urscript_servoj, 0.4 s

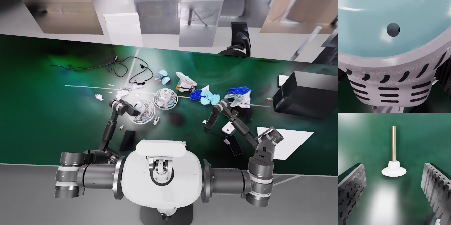R joints -49 59 42 -92 50 100 -14, 479 -312 41, 0 1 -100, 83 -56 0, 52. L joints -107 -95 115 -113 -10 102 9, 571 253 138, 38 -31 -87, -64 -77 -1, 77. Camera -164 -32 1336, 52 2 -86, 4 -100 0
servoj([-0.8508, 1.0328, 0.7405, -1.6032, 0.8658, 1.7467, -0.2482]) # right
rq_move(90) # right
servoj([-1.8747, -1.6496, 2.0108, -1.9703, -0.1689, 1.7721, 0.1511]) # left
rq_move(8) # left

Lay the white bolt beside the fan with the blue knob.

servoj([-0.8607, 1.0328, 0.7361, -1.5986, 0.8572, 1.7348, -0.2494]) # right
rq_move(89) # right
rq_move(137) # left
